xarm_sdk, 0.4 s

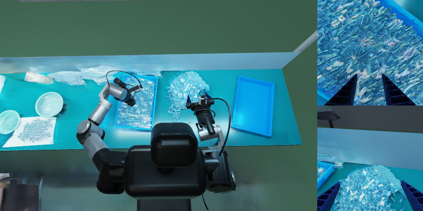R 442 -228 243, 96 13 -26, 15 -99 4, 103. L 466 188 95, 16 -30 -94, -87 -50 1, 45. Camera -19 28 1345, 34 -1 -94, -2 -100 0
right.set_servo_cartesian([442.0, -228.0, 243.2, 171.1, -74.6, 17.0])
right.set_gripper_position(850)
left.set_servo_cartesian([466.1, 188.2, 95.1, 179.7, -20.0, -60.1])
left.set_gripper_position(369)

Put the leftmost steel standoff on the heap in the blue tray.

left.set_servo_cartesian([463.1, 196.2, 150.7, 180.0, -20.3, -60.4])
left.set_gripper_position(385)
